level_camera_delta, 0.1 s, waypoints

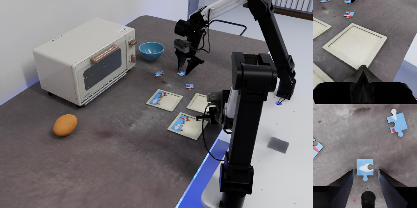R 123 745 1224, -27 94 -21, -58 1 81, 44. L 217 743 916, -10 56 82, 99 0 12, 0. Camera 758, 0 61 80, 100 0 0

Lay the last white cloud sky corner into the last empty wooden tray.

R504504500501500499477 L500502498499500500501
